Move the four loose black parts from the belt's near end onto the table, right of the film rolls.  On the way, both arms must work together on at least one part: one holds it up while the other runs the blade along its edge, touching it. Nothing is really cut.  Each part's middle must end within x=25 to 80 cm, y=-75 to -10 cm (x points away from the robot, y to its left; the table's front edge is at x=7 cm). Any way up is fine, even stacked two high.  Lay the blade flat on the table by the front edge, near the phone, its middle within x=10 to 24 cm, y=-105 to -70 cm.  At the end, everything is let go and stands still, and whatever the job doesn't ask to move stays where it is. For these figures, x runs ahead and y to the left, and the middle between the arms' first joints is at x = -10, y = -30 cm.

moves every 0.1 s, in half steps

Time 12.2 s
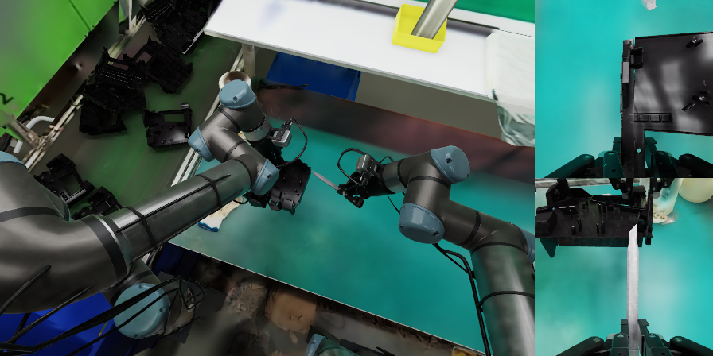C567 R551690321456588516538503592013 L505697345534593489459504409028

R481546512
R481540508
R482530495
R483520484
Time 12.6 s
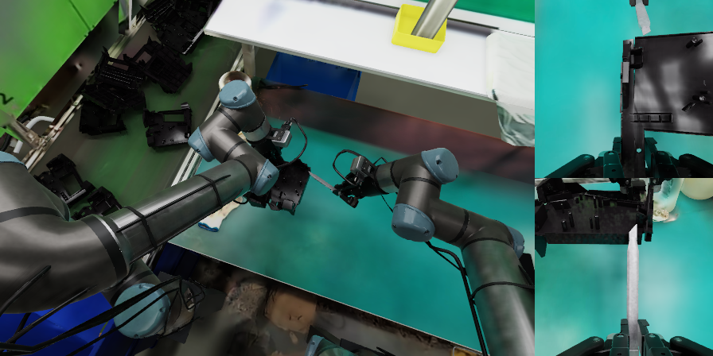C567 R549694322455588515538503592012 L505697345534593489459504409028

R482514476
R482508470
R481504466
R481502466
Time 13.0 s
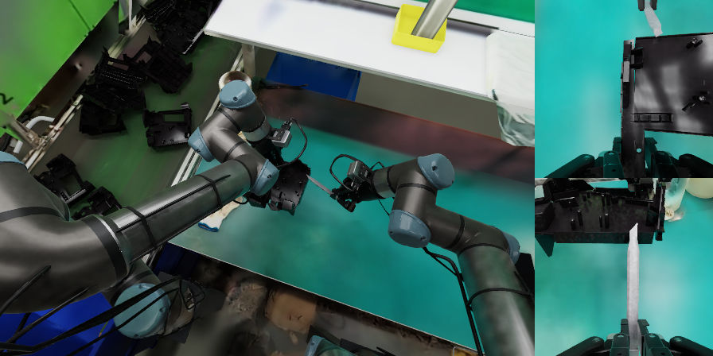C567 R547696319455588515538504592012 L505697345534593489459504409028

R481502464
R481502464
R481502464
R483502463
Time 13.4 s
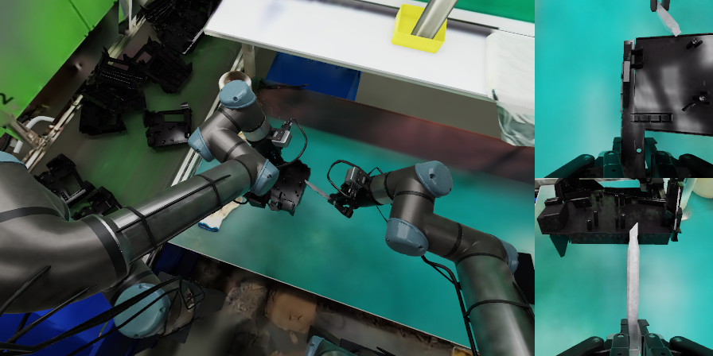C567 R545696315455588515538504592012 L505697345534593489459504409028

R483502463
R483502463
R483502463
R483502463
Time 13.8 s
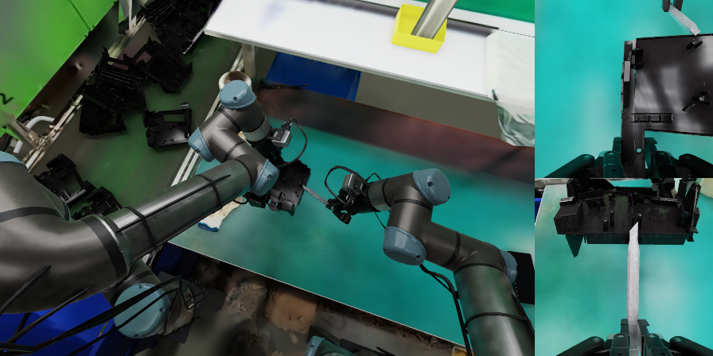C567 R543696311455588515538504592012 L505697345534593489459504409028

R481502464
R481502464
R481502464
R483502463
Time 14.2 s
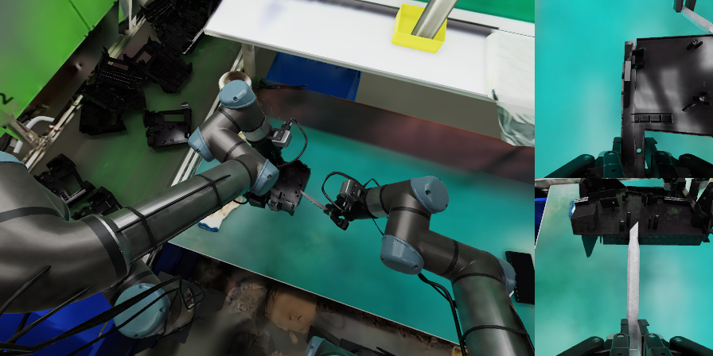C567 R542696307455588515538503592012 L505697345534593489459504409028

R483502463
R483502463
R490492466
R495482468
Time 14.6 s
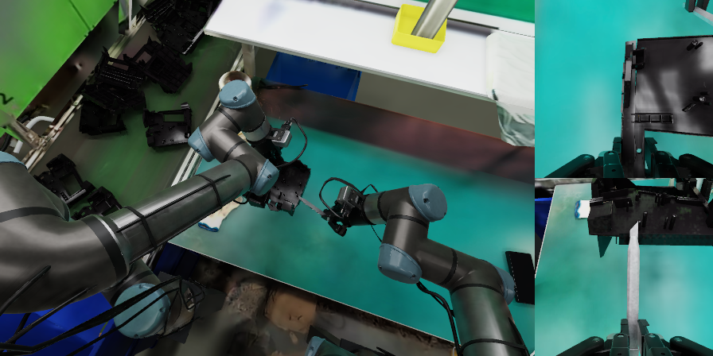C567 R540696303455588515538504592012 L505697345534593489459504409029

R503474474
R510468476
R509474483
R507480489
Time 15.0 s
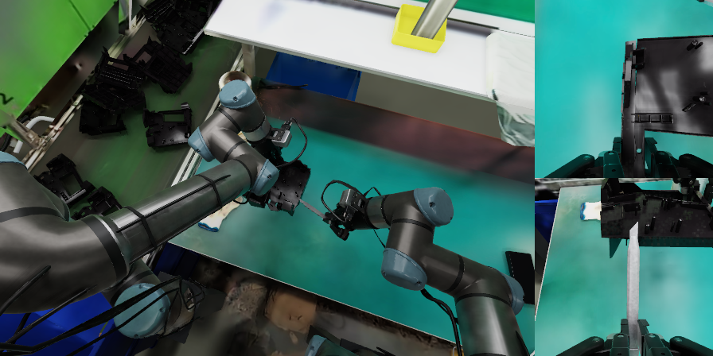C567 R540693300455588515538504592012 L505697345534593489459504409029

R505488494
R503494497
R502496499
hold
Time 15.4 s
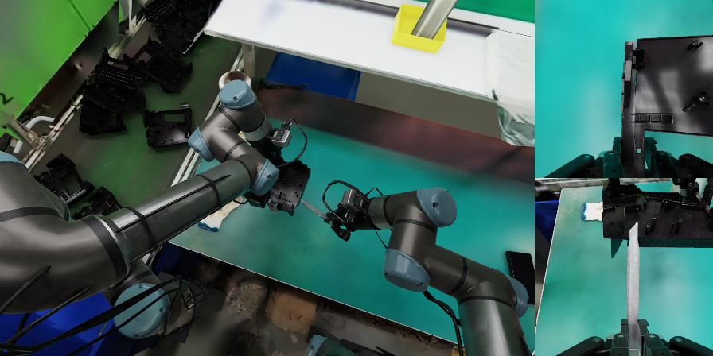C567 R541692299455588515538504592012 L505697345534593489459504409029

hold
R511500495499500498490 L498508501502500506490
R523502487499500496490 L496518501503500511490
R555508469497500490490 L494544502508500527490
R584514452495498485490 L492570502513500542490
R620522428494498479490 L489598503517500556490
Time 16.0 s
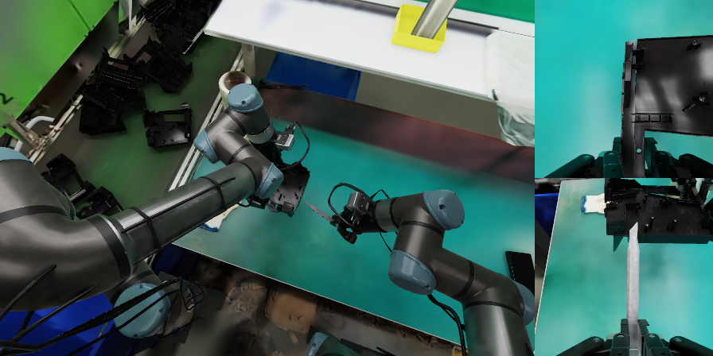C567 R547692296458589514538503592012 L505701345525597492459503409028

R650528410492496475490 L487616504520500565490
R673532395491496471490 L489620503516500552490
R685534387491494469490 L492618502511500536490
R692536383488494468490 L496598501506500521490
